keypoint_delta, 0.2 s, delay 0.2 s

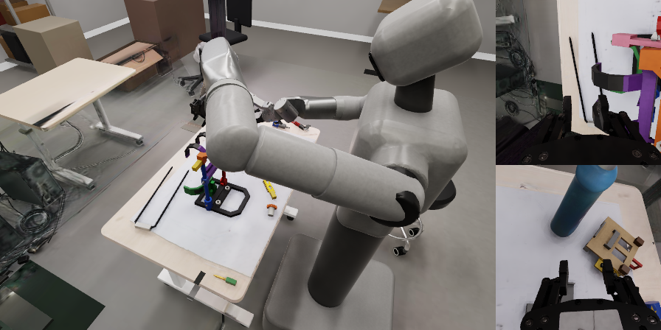R 3 690 1023, -57 56 60, 47 -38 80, 36. L -155 505 749, -34 86 38, 80 48 -37, 27. Camera 844, 0 69 72, 100 0 0

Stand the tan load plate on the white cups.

R492496539526529494549542495 L500500500497498502504502498
